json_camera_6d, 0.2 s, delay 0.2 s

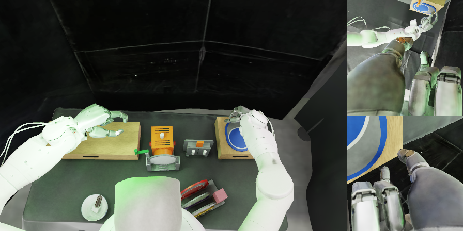R 276 19 1254, -49 34 80, -64 49 -60, 31, tips -49 -75 198, -46 -114 198, -26 -78 97, -6 -80 91, 13 -86 80. L -188 38 929, 71 28 65, 31 -95 7, 26, tips -45 79 194, -44 113 194, -25 78 97, -4 81 92, 15 85 82. Camera 1220, 2 -48 -88
{"right": {"position": [0.276, 0.019, 1.254], "rotation": [0.593, 0.805, 0.024, -0.638, 0.488, -0.595], "gripper": 0.031, "thumb": [-0.049, -0.075, 0.198], "index": [-0.046, -0.114, 0.198], "middle": [-0.026, -0.078, 0.097], "ring": [-0.006, -0.080, 0.091], "little": [0.013, -0.086, 0.080]}, "left": {"position": [-0.188, 0.038, 0.929], "rotation": [-0.638, -0.148, 0.756, 0.306, -0.949, 0.072], "gripper": 0.026, "thumb": [-0.045, 0.079, 0.194], "index": [-0.044, 0.113, 0.194], "middle": [-0.025, 0.078, 0.097], "ring": [-0.004, 0.081, 0.092], "little": [0.015, 0.085, 0.082]}}

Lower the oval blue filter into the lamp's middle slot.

{"right": {"position": [0.311, 0.004, 1.254], "rotation": [0.607, 0.794, -0.039, -0.695, 0.507, -0.509], "gripper": 0.033, "thumb": [-0.048, -0.075, 0.198], "index": [-0.046, -0.113, 0.197], "middle": [-0.026, -0.078, 0.097], "ring": [-0.006, -0.080, 0.091], "little": [0.013, -0.087, 0.080]}, "left": {"position": [-0.188, 0.038, 0.929], "rotation": [-0.636, -0.149, 0.757, 0.307, -0.949, 0.072], "gripper": 0.028, "thumb": [-0.045, 0.079, 0.194], "index": [-0.044, 0.112, 0.194], "middle": [-0.025, 0.078, 0.097], "ring": [-0.004, 0.081, 0.092], "little": [0.015, 0.085, 0.082]}}
